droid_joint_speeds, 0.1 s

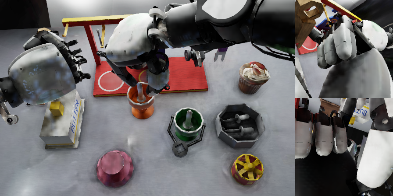R joints -18 -91 88 -125 22 48, 472 52 92, -44 27 -86, -55 -84 2, 25, tips 44 99 68, 46 48 73, 27 74 5, 40 74 -9, 51 73 -27. L joints 56 -59 78 29 -58 112, 528 222 134, 61 -1 -79, 16 -98 13, 17, tips 36 -94 68, 35 -50 69, 12 -75 5, 24 -76 -10, 38 -78 -26. Camera 168 25 491, 56 3 -82, -2 -100 -5

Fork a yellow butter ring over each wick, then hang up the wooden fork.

[0.25, 0.05, -0.09, -0.30, 0.13, 0.18, 0.66, 0.000, 0.000, 0.000, 0.000, 0.000, 0.000, 0.000, 0.000, 0.000, 0.000, 0.000, 0.000, 0.000, 0.000, 0.000, 0.25, 0.54, -0.62, -0.96, -0.10, -0.53, 1.00, 0.000, 0.000, 0.000, 0.000, 0.000, 0.000, 0.000, 0.000, 0.000, 0.000, 0.000, 0.000, 0.000, 0.000, 0.000]
